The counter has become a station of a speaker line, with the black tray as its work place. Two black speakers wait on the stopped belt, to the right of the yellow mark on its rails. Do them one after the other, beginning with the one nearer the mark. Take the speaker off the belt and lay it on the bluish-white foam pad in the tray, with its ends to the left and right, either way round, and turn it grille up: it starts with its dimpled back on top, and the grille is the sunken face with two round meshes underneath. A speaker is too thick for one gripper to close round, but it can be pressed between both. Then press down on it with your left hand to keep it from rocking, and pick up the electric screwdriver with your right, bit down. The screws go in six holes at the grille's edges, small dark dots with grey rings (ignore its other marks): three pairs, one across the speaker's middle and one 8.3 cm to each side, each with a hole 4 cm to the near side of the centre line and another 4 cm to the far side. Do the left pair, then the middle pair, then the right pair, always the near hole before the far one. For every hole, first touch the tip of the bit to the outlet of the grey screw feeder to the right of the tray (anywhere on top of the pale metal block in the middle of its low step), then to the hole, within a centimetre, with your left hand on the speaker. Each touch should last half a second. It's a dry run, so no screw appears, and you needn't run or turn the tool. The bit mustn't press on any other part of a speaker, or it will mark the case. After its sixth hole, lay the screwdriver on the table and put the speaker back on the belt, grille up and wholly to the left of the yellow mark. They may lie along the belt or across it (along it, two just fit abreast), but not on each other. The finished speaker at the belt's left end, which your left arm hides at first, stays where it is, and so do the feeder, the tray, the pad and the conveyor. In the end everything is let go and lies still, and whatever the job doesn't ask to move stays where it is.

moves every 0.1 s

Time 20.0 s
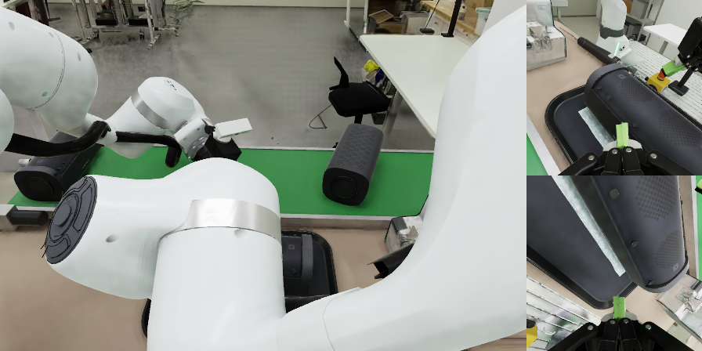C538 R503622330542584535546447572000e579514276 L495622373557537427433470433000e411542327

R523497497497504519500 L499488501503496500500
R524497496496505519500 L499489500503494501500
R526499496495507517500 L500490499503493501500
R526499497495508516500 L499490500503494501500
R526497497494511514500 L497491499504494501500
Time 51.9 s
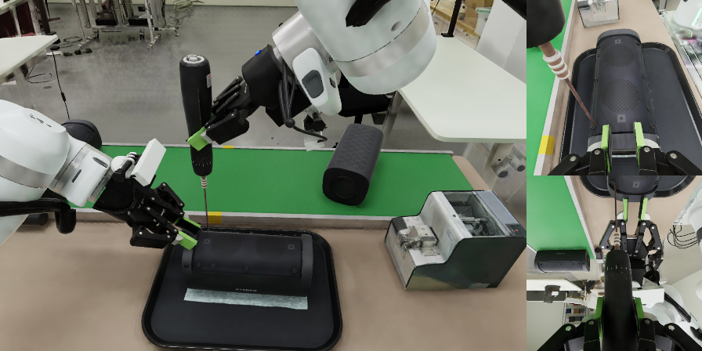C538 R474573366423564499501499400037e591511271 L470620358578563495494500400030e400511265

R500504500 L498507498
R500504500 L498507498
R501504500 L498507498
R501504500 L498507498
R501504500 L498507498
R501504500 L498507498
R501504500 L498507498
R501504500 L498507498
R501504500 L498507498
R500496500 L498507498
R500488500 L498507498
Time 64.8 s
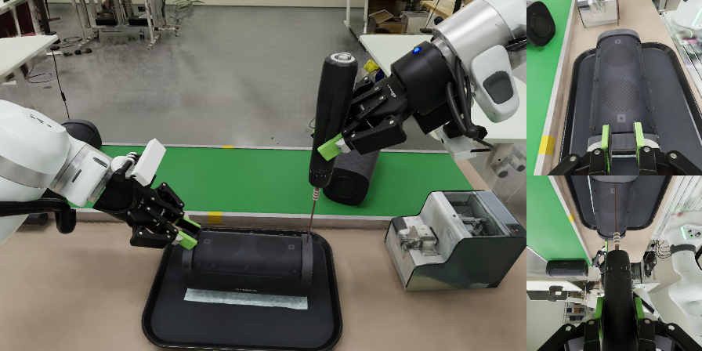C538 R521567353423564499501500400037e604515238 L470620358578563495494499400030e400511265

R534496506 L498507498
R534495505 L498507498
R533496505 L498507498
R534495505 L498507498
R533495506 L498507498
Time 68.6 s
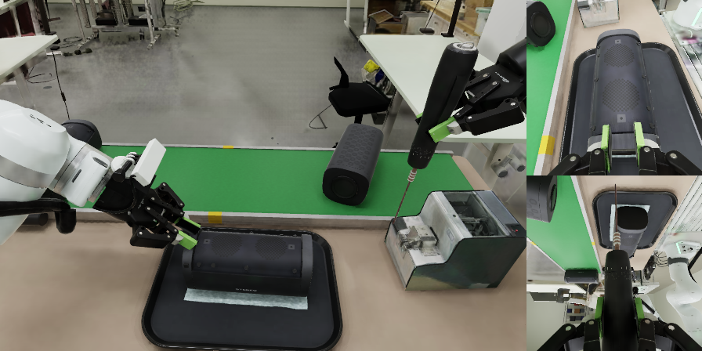C538 R558568365424564499502500400037e607513246 L470620358578563495494499400030e400511265

R464494499 L498507498
R465495499 L498507498
R464496499 L498507498
R464495499 L498507498
R464495500 L498507498
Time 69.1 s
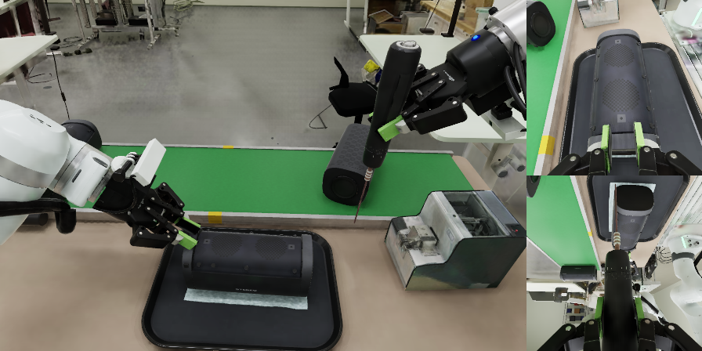C538 R540567365424564499501500400037e606512246 L470620358578563495494499400030e400511265

R464496500 L498507498
R464495501 L498507498
R464495500 L498507498
R464495501 L498507498
R464495501 L498507498
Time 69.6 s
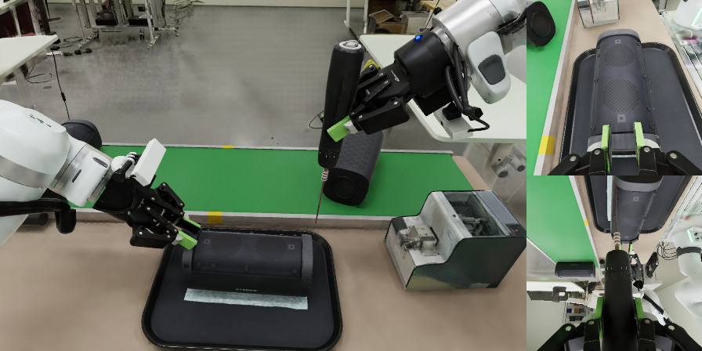C538 R522568365424565499501500400037e604512250 L470620358578563495494499400030e400511265

R464495501 L498507498
R463495500 L498507498
R463496500 L498507498
R465496500 L498507498
R479495501 L498507498
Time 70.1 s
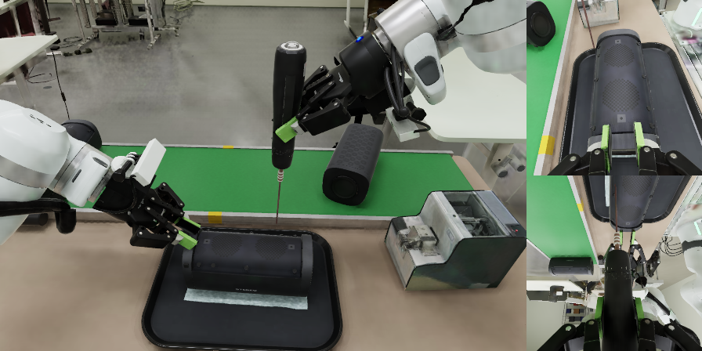C538 R505568364424565499501500400037e601511255 L470620358578563495494499400030e400511265

R484495501 L498507498
R484496500 L498507498
R479497499 L498507498
R482497500 L498507498
R490495501 L498507498
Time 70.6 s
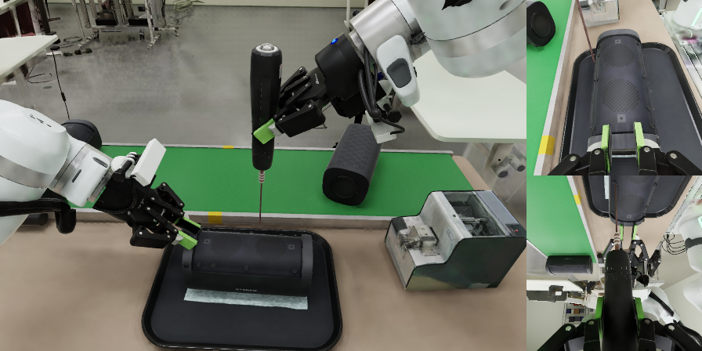C538 R497569365424565499501500400037e599510258 L470620358578563495494499400030e400511265

R493497500 L498507498
R494500500 L498507498
R493502499 L498507498
R494502500 L498507498
R494501499 L498507498
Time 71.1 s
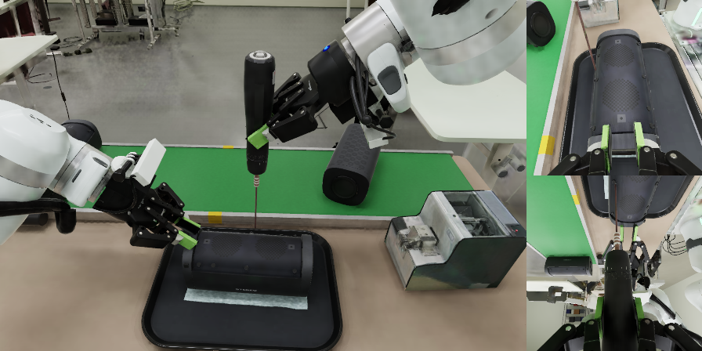C538 R496571365424565499501500400037e599510259 L470620358578563495494499400030e400511265

R494500500 L498507498
R496498499 L498507498
R497496500 L498507498
R498495500 L498507498
R498494500 L498507498
R498494499 L498507498
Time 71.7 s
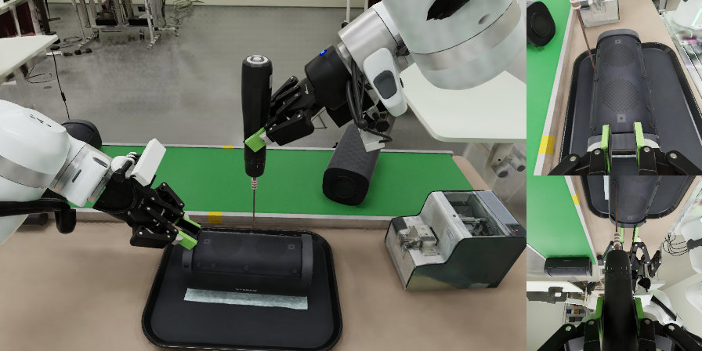C538 R495572365424565499501500400037e598510260 L470620358578563495494499400030e400511265

R498494499 L498507498
R499497499 L498507498
L498507498
L498507498
L498507498
L498507498
L498507498
L498507498
L498507498
R499502500 L498507498
R499505500 L498507498
R499507501 L498507498
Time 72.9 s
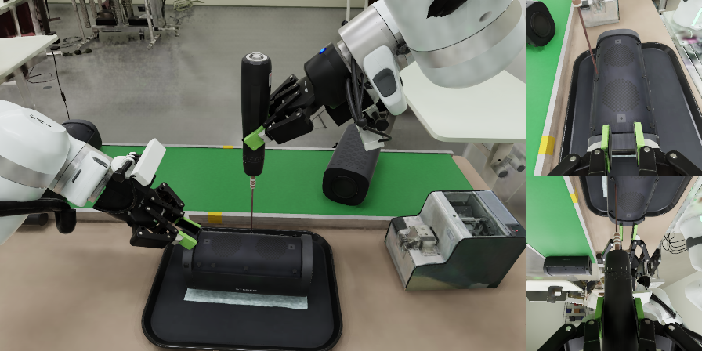C538 R494572364423564499501499400037e598510260 L470620358578563495494499400030e400511265

R499508501 L498507498
R499506501 L498507498
R500505500 L498507498
R501505500 L498507498
R501505500 L498507498
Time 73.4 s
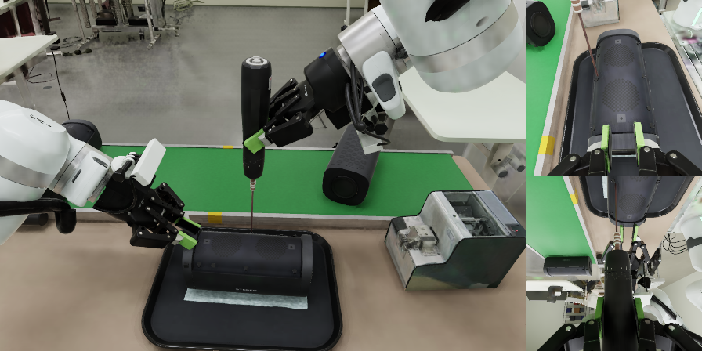C538 R494573365423564499501499400037e598510260 L470620358578563495494499400030e400511265

R501505500 L498507498
R501505500 L498507498
R501505500 L498507498
R501505500 L498507498
R501504500 L498507498
R501504501 L498507498
R500497501 L498507498
R500489501 L498507498
R511481501 L498507498
R522474500 L498507498
R534480499 L498507498
